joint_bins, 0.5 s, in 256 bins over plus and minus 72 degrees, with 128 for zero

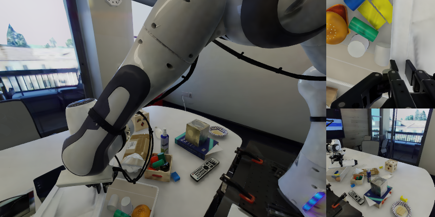R joints 48 51 -13 -95 16 145 66, 549 389 132, 0 0 -100, 66 75 0, 18. Camera 160 495 590, 61 -70 -37, -76 -66 0

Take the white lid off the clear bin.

128 128 128 128 128 128 128 174
